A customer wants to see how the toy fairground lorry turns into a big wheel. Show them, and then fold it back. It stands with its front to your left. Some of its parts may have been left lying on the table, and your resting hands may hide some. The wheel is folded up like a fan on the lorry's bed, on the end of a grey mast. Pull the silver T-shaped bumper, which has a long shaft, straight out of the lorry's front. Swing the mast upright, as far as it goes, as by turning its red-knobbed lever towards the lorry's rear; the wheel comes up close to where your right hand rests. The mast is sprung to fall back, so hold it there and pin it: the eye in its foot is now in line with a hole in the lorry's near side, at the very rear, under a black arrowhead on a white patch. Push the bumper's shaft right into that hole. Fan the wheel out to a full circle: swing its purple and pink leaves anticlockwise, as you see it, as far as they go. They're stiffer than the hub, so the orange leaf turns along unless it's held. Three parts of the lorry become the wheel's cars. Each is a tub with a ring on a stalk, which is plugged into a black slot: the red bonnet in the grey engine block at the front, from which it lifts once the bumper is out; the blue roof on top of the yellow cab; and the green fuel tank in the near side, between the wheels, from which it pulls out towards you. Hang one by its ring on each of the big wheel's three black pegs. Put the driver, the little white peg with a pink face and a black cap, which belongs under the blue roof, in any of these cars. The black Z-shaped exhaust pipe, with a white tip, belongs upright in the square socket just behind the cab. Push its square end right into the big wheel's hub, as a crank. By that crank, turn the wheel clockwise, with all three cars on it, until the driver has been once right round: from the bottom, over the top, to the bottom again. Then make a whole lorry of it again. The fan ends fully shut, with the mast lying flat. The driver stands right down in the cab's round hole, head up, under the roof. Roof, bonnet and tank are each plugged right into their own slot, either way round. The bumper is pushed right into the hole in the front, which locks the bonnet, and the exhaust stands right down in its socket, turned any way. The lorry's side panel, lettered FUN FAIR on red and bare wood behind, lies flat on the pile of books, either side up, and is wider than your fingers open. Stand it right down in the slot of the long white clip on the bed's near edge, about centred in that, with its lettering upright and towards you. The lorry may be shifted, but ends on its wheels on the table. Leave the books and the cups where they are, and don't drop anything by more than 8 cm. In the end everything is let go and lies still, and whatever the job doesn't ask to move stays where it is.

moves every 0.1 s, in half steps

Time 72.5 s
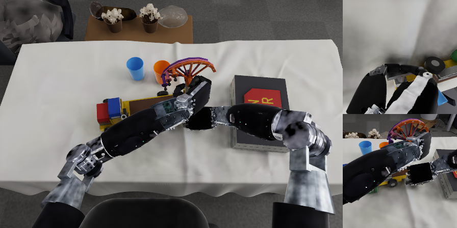C565 R520687327466589530406470483000e569606285 L516648344491550586599501510031e447642282

L501486480
L503486475
L499490480
L501496480503498496500
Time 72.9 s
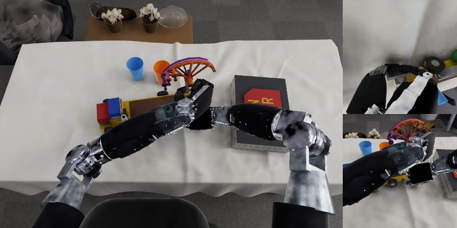C565 R520687327466589531406470483000e569606285 L516645339491549587599500511031e447644282

L503500475507494491500
L505502475507492489500
L504506473510492485500
L504510473515490480500
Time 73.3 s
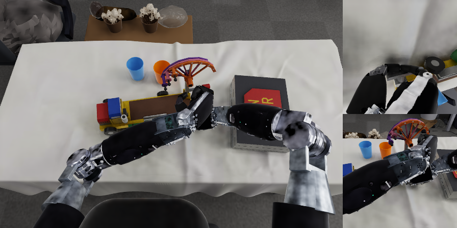C565 R519687327466589530406470483000e569606285 L517645334490543590598489516031e446648280

L503514477512492482500e503542477
L501512476511494480500e502546471
L498510472515494476500
L499508478512496482500
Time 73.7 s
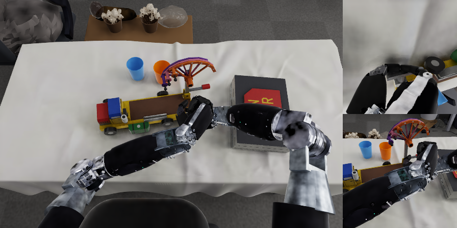C565 R519687327466589530406470483000e569606285 L517647329492535593594472519031e446656275

L497506478513498480500
L493504475519498473500e493544465
L493508481512500484500e499542466
L493508481509502481500
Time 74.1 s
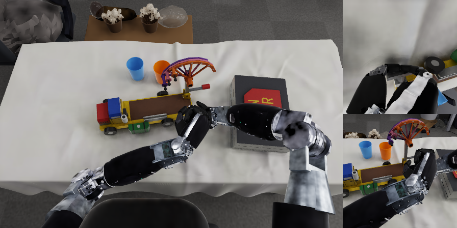C565 R519687327466589530406470483000e569606285 L516647325496525597589456515031e444663270

L491498477517504474500
L492504483512502484500
L490502483512504482500
L487496480519508473500
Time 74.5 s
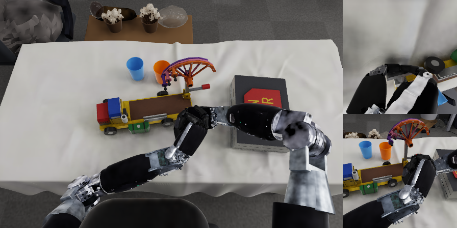C565 R519687327466589530406470483000e569606285 L514646321502514599580441507031e441666266

L490502485510506485500
L490502485508508483500
L485494482517512474500
L479498481516514472496e460502489
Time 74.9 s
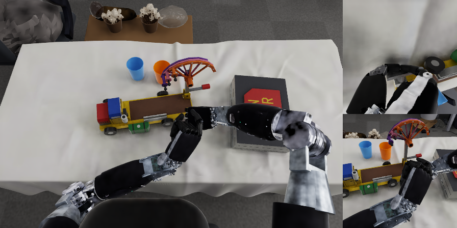C565 R519687327466589530406470483000e569606285 L512645317511503599569427494031e436669262

L479496481514518472500e458498491
L480494485512520472500
L480496487510520472500
L478494487510520470500
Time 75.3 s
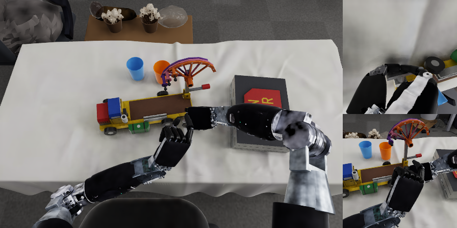C565 R519687327466589530406470483000e569606285 L508643314526489596549416477031e429670259

L476492489508522471500
L477492493504522473500e493524461
L477492495502522473500e502532453
L479496497498522470500
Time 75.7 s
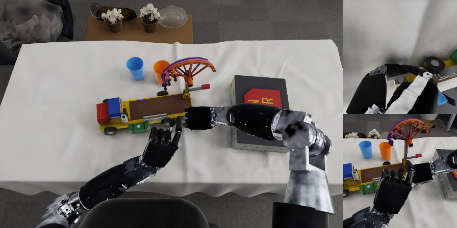C565 R519687327466589530406470483000e569606285 L504641312539479589525409467031e427673253

L480494499498522470500
L480494503494524471500
L480496505492522473500e512518470
L486498504496510484500e515516476
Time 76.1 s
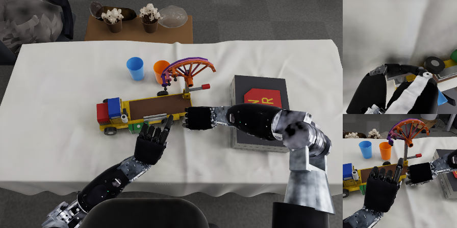C565 R519687327466589530406470483000e569606285 L501639312549473583501405468031e427675249

L489500506494510485500
L489496508491516479500
L489500508492512483500
L491500507492510485500
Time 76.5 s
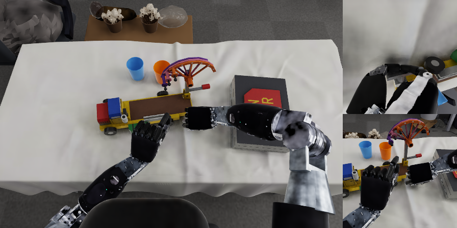C565 R519687327466589530406470483000e569606285 L499639313553471580486404474031e429677247

L491500507492510483500
L493498507492508483500
L495500507492506489500
L495500507494506489500e520510485
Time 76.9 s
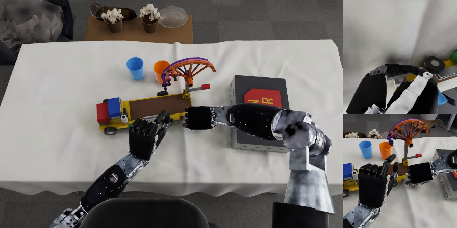C565 R519687327466589530406470483000e569606285 L497638315555469578474405480031e431678245

L493500507492506487500e524512483
L493502507490506487500
L495502509490506487500
L497500506492504489500
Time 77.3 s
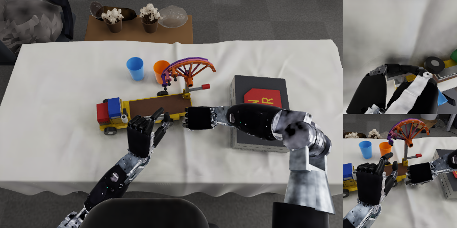C565 R519687327466589530406470483000e569606285 L496638316556469577465407488031e435679243

L497500506492504489500
L495500509492504489500
L495502509492504489500e526508486
L495502509492504489500e530508484
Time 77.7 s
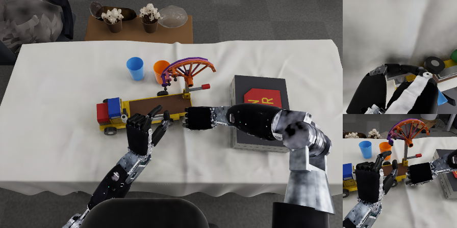C565 R519687327466589530406470483000e569606285 L496638318556468577457410494031e438680242

L495504509490504487500
L497502506493502493500
hold
hold
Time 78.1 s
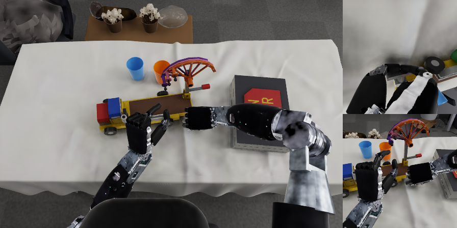C565 R519687327466589530406470483000e569606285 L495638318556469577453412498031e441681241

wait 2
L497502510488502487500
L495502521478506475500
L495504525476506471500
L498504527476504473500
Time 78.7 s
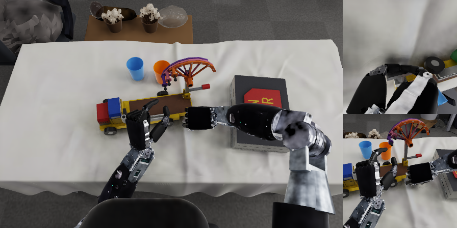C565 R519687327466589530406470483000e569606285 L494639323553471580439422512031e446681240

L500504526474502473500
L500504528474502473500e548498496
L500502518486502484500
L502502516486500486500
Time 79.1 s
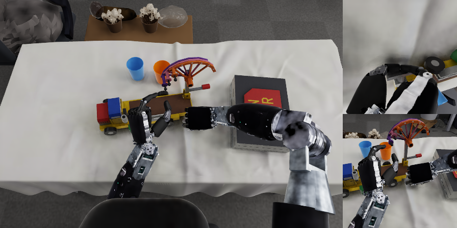C565 R519687327466589530406470483000e569606285 L494640328550476583428435524031e453681240

L501506524477498481500
L502502518482498484500
L502502518484498486500
L503506524479496481500
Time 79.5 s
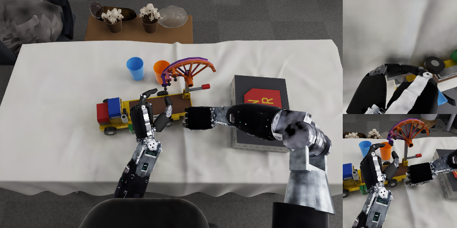C565 R519687327466589530406470483000e569606285 L494641332545483587420448531031e459679240

L505504520482498484500
L505502520482498486500
L503506526479496483500
L505504522482496484500
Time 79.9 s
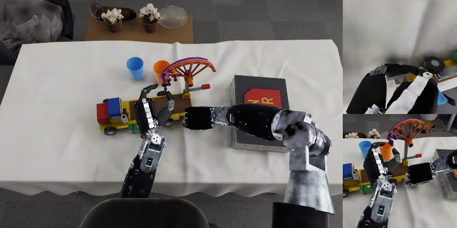C565 R519687327466589530406470483000e569606285 L495643337541491591414463535031e464677242

L503500510491498493500e498496512
Le487500510
R502500488
R503500475
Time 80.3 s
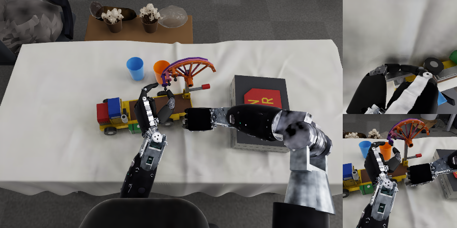C565 R519687325466589531406470483000e570606285 L495643337541492591413466536031e464677243

R506498471
R506498483
R506492485502498498514
R507486479507498495507 Le483502508
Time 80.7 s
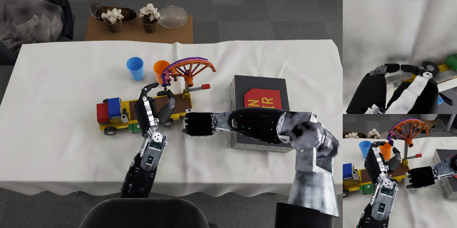C565 R519686321466589532406471482002e572603284 L495643337541492591413466536031e464677243

R509482477509498495500 Le483502508
R509484475510498497500
R508490483506500497500
R506486487506500497505
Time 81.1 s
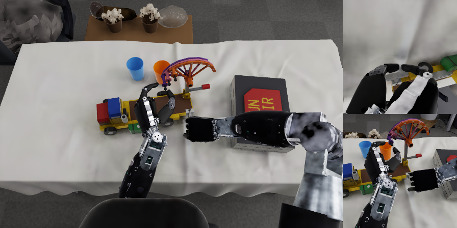C565 R520683317467587537406474479004e574599282 L495642337541492591413465536031e462677244

R505478489512500496505
R504474487514500496500
R504474485514500496500e520482485
R504476487514500496500e520484485
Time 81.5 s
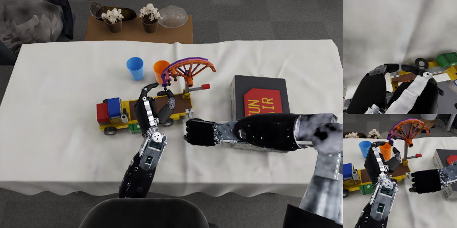C565 R520678315470584546405478477004e577595280 L495643337541492591413466536031e462677244

R503482490508500499500
R501480494508500499505
R499474496512500498505
R497470494514500498500
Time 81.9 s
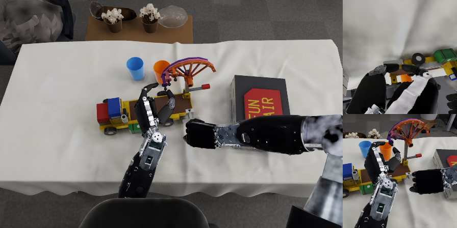C565 R520673313471580552405481476005e578592278 L495643337541492591413466536031e462677244

R497470494516500498500
R499470494516500500500 Le491500505
R501482496508500499500 Le491500505
R500482498508500499507
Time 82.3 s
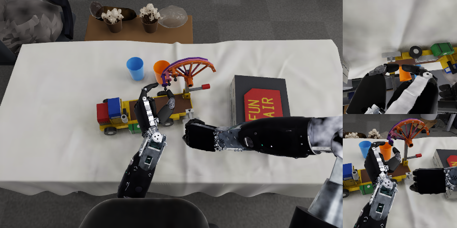C565 R519668313471575560405484474006e579589276 L495643337541492591413466536031e461677245

R498476498512502498507
R498470498514502498505
R498470500514500498500
R496470501514500500500
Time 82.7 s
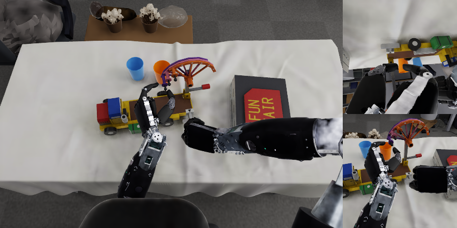C565 R518662313472569567404487474009e580586274 L495643337541492591413466536031e461677245

R498482500510500501500
R498482500510502499507
R498478502512502498507
R496472503514500498505
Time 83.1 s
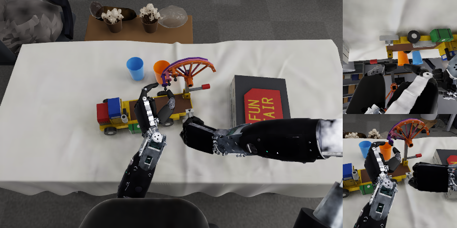C565 R518658313473563573404490474013e580583273 L495643337541492591413466536031e461677245

R497472504514502498500
R495472505514502500500e507494491
R496482503508500499500e509500495
R498484502508502499507
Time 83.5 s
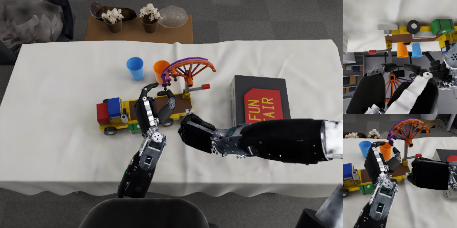C565 R516653314474556578404493474014e580582272 L495643337541492591413466536031e461677245

R499480504512502498507
R495474507514502500505
R495472507514502500500
R493472507514500498500
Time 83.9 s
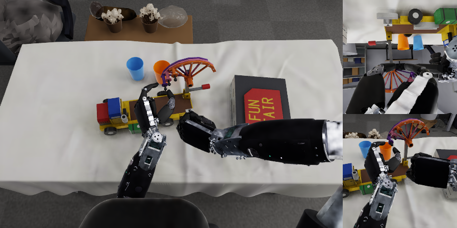C565 R515648316476548584403495475017e579580271 L495643337541492591413466536031e461677245

R497484504510500499500
R497486504510502499507
R495482509512502498507
R491476511514500498505
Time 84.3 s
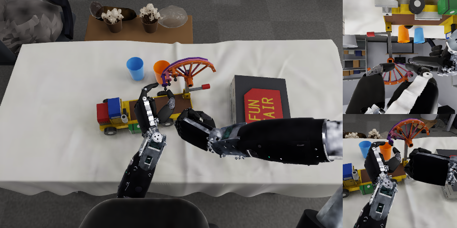C565 R514644318477541588403498476021e578578270 L495643337541492591413466536031e461677245

R492476513514502498500
R494476513514502498500
R497486506508502499500
R495488509510502497500
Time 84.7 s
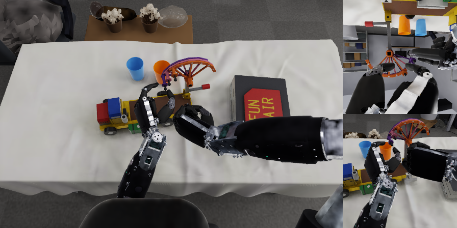C565 R513640320479534592403500477021e576577270 L495643337541492591413466536031e461677245

R492484515514502496500
R492482517514502498500
R494482517514502498500
R494482517514502496500
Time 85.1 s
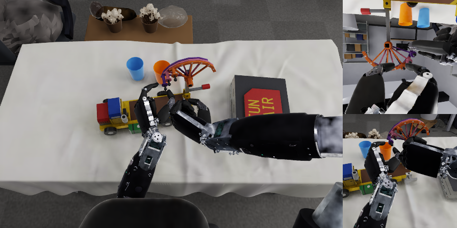C565 R511635323480524595402504479021e574576271 L495643337541492591413466536031e461677245

R497490510508502497500
R496492515508502497500
R495490521512502496500
R493490521512502496500
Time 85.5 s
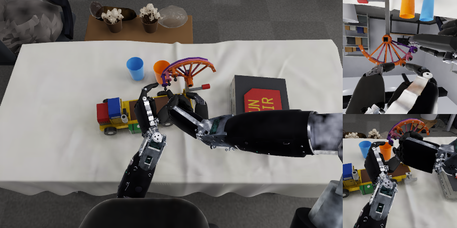C565 R509633327482518597402506480021e571575272 L495643337541492591413466536031e461677245

R494492519512502496500
R494494517510502497500e495508509
R496494517508502497500e497510508
R496496515506502499500
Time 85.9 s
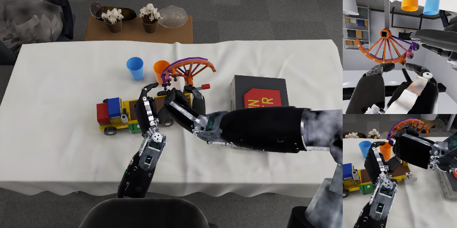C565 R508631330483511598402509482021e569576273 L495643337541492591413466536031e461677245

R497498508506500497500
R497500508
R500502512504502497500
R500502512504502497500
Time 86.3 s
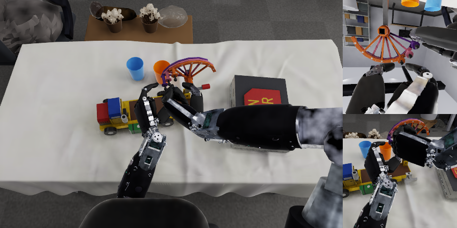C565 R506630332483508598402510483021e567576274 L495643337541492591413466536031e461677245

R499504510504500497500
R501504510
R501504510504502497500
R501504508
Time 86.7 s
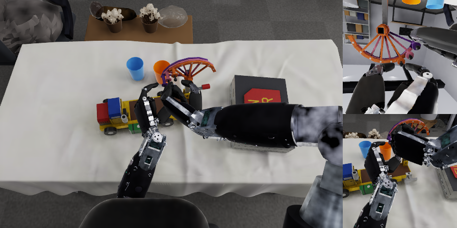C565 R506630334484505599402511483021e566577275 L495643337541492591413466536031e461677245

R499504508502500498500e503510506
R499504510504500497500
R501502510
R499502508502502498500
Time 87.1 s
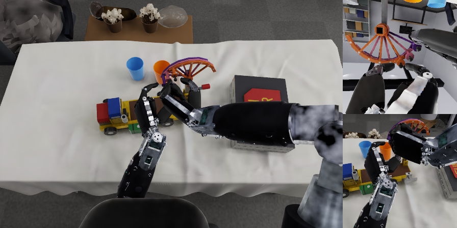C565 R505630336484503599402512484021e566578276 L495643337541492591413466536031e461677245

R499502508504502497500
R499504508
R501504510502500498500
R503504506
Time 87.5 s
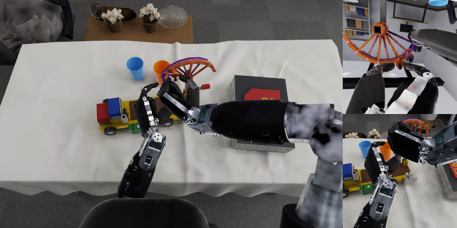C565 R505630337484501599402513484021e564579277 L495643337541492591413466536031e461677245

R504504501
R504504499
R504504501
R504504501
R504504499
hold
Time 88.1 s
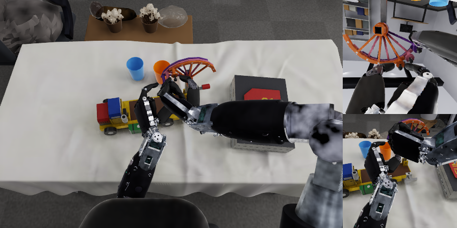C565 R505630338484501599402514484021e564579277 L495643337541492591413466536031e461677245

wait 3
R498502512501498496500 L501494510500498500500
R493504523501498496500 L502486518500496500500
R494504519502498498500 L504488514
R499502520 L506494515
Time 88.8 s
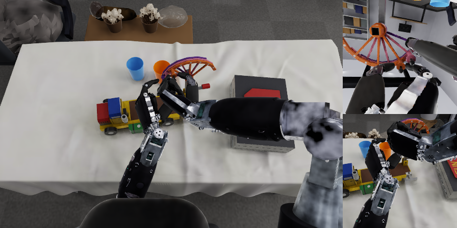C565 R504631341482501598403516483021e563580278 L496641340539492592413465534031e462676248

R498500527 L509498523
R498500518 L508496517
R499500506500502500492 L503496506502500498492
R498500502500502500492 L500498500502500498492
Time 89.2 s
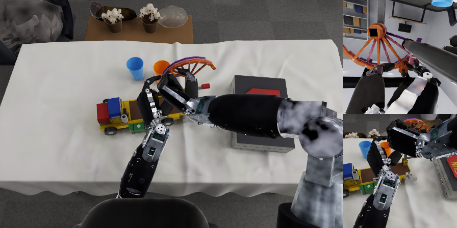C565 R504631344483501598403517483021e562581279 L497640343539491592413466534027e463674250

R498500502500500500487 L500500500500500500485
R498500500500500500488 L500500500500500500486
R502502500500502500493 L498500500500500500491
L498500500500498500493
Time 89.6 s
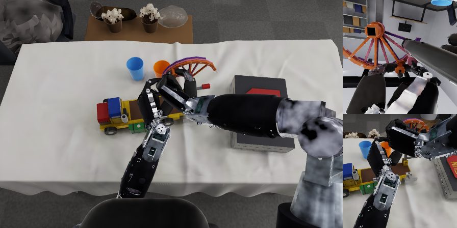C565 R503630344482500598403516483009e562581279 L497640343540492591413466535014e463674250

L498500500500498500495
L498500500500500500495
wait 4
R512496502496500515496
R523488505494500529496
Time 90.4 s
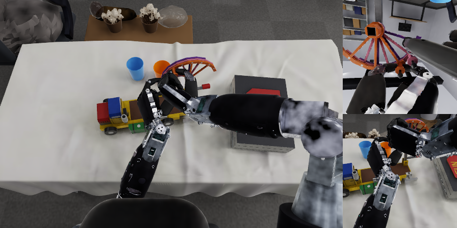C565 R504630344482500598402509482009e564582279 L497640343539491592413466534014e463674250

R521492505495502523496
R523494505495502523496
R529490506494502531496e550530497
R525494505495502523496e544530498
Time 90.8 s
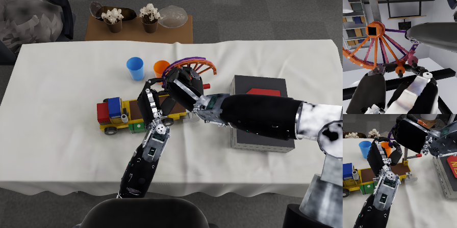C565 R508627344481500598402490481009e572586278 L497640343539491591413466534014e463674250

R527496506495504525496
R531496506492504531496
R527498506495502523496
R527502506495502523496e538536495
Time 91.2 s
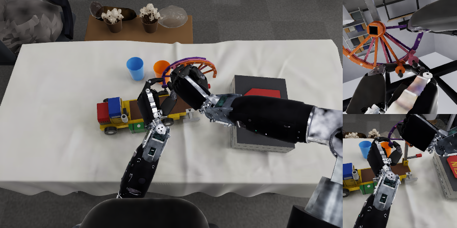C565 R512626345481500598406471482009e578590277 L497640343540491591413466534014e463674250

R533502508492504531496e543548492
R529504506493504523496
R529506506495504523496
R535508507494502531496
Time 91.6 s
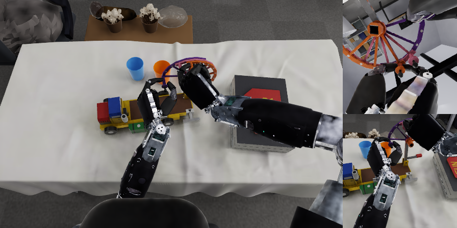C565 R516626346481500598414452483009e584598276 L497640343539491591413466534014e463674250

R529508508495502523496e529544490
R529512508493504521495e529548490
R536514509492504531495
R531514508493504523495
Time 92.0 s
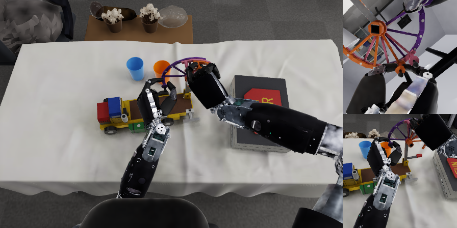C565 R520626346480499598425436485009e590606274 L497640343539491592413466534014e463674250

R529516508493504521495
R534520510492504529495
R529520508493506523495e518552487
R529522508493506521495e516558486
